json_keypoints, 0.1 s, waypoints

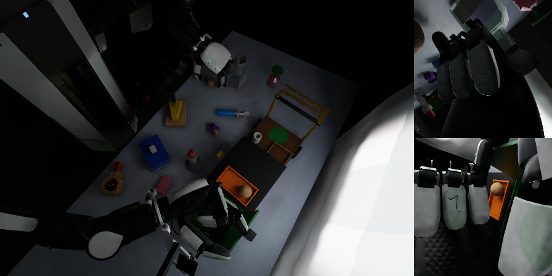R 620 -78 243, 87 1 -50, 1 -100 -1, 43, tips 39 101 68, 40 34 75, 23 74 8, 39 72 -5, 53 72 -17. L 236 333 25, 12 -48 -87, 97 26 -1, 66, tips 27 -117 74, 29 -26 78, 19 -74 9, 32 -73 -5, 47 -73 -20. Camera 578 -108 717, -26 32 -91, 77 63 0
{"right": {"points": [516.3, -79.5, 302.7, 619.9, -46.4, 242.9, 620.5, -109.6, 242.5], "thumb": [39.1, 101.4, 68.3], "index": [39.8, 34.3, 74.6], "middle": [23.3, 73.7, 8.2], "ring": [38.6, 71.8, -4.9], "little": [52.7, 72.4, -16.8]}, "left": {"points": [221.4, 391.2, 128.7, 277.7, 344.4, 24.3, 194.3, 322.1, 25.0], "thumb": [27.2, -117.1, 74.2], "index": [28.7, -26.1, 78.3], "middle": [19.5, -73.8, 8.9], "ring": [32.0, -72.8, -4.8], "little": [47.3, -72.7, -19.9]}}

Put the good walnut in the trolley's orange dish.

{"right": {"points": [517.1, -80.5, 302.9, 620.7, -48.9, 243.4, 621.5, -108.5, 243.0], "thumb": [39.0, 102.0, 68.4], "index": [39.8, 33.7, 74.8]}, "left": {"points": [221.7, 390.6, 124.9, 277.3, 343.1, 21.1, 197.1, 320.9, 21.6], "thumb": [26.9, -118.1, 74.3], "index": [28.7, -25.8, 78.4]}}
